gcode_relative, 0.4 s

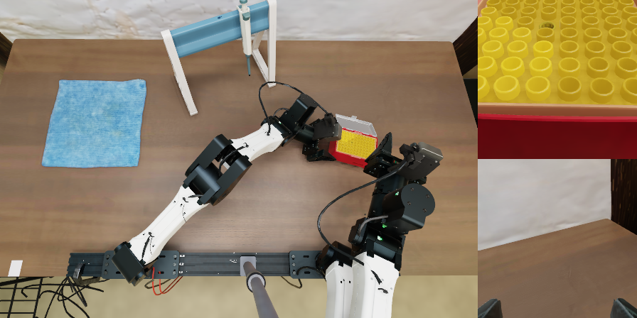R 270 -372 239, 91 -41 -10, -42 -91 -6, 57. L 341 -307 19, -25 -89 -37, -97 23 9, 81. Camera 61 -5 788, 30 -1 -95, 0 -100 1

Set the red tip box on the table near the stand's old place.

T1 G91 G1 X0.0 Y0.0 Z0.0 A0.0 B0.0 C0.0 S58.0
T2 G91 G1 X0.3 Y0.6 Z-1.8 A0.0 B0.2 C0.2 S95.6
